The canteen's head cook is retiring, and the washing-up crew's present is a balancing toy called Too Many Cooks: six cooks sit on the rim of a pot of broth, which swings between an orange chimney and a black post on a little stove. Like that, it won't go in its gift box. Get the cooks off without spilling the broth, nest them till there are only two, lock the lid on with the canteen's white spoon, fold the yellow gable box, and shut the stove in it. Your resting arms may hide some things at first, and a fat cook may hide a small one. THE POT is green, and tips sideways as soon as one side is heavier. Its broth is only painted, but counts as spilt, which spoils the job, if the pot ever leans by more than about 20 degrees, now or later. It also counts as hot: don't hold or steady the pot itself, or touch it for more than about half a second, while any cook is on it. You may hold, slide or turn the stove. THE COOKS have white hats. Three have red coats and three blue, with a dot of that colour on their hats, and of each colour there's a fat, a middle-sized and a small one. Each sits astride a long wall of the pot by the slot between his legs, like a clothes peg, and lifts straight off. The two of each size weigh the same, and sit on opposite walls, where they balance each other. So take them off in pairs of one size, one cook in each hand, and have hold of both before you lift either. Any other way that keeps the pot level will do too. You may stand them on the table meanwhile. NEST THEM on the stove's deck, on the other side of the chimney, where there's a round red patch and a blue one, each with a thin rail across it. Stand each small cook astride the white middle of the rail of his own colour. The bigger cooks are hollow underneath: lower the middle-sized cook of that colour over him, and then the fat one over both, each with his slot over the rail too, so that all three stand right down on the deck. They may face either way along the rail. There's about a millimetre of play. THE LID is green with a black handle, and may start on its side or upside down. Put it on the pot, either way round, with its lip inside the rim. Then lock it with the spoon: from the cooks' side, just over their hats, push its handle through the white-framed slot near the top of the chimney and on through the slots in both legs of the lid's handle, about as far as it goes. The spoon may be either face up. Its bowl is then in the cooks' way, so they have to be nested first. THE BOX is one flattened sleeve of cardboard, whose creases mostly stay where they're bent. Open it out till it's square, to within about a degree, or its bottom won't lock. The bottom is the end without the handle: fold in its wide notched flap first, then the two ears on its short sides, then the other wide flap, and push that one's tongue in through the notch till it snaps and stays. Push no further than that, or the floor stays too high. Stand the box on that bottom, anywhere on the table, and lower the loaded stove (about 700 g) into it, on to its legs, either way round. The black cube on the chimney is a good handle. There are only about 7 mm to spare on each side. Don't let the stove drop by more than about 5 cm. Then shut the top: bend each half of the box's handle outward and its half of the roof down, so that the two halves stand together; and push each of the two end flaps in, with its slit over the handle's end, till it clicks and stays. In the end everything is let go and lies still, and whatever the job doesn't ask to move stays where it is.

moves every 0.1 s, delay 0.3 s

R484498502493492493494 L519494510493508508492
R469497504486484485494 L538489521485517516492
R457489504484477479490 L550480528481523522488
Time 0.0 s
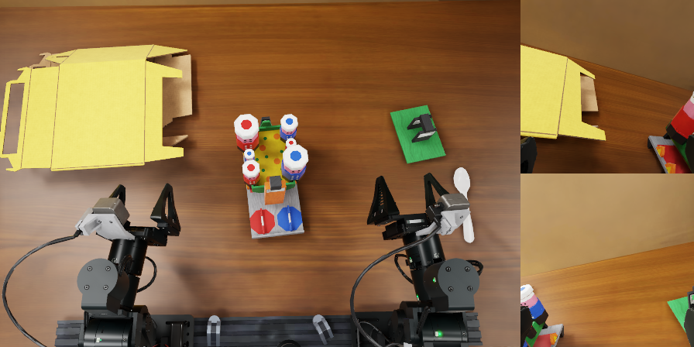C572 R560681310485500599594531514095 L446688306514511598594467491096

R453475504489473477493 L551464531488526525492
R452474504491471477490 L552460532492528525488
R452476505492469477493 L554463532492531525491
R452476505493467479490 L549465528495530520491
